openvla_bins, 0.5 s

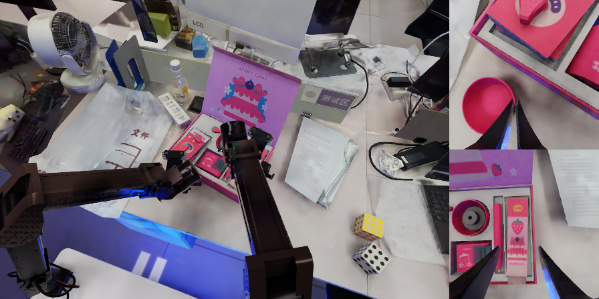R 77 48 720, 26 13 96, 83 47 -29, 59. L -162 109 788, -7 2 100, 100 5 7, 3. Camera 756, 0 -52 -85

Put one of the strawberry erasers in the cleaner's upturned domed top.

128 128 128 128 128 128 169 128 128 129 128 128 130 63
